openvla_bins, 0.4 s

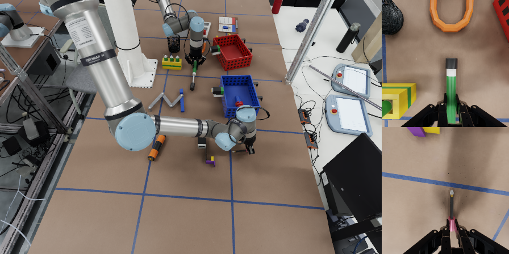R 292 113 1137, 25 54 80, -11 -81 58, 15. L 28 -396 1493, -2 58 82, 99 9 -5, 22. Camera 1014, 1 -58 -82

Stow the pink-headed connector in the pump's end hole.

133 60 127 136 129 121 0 139 146 75 110 179 149 0
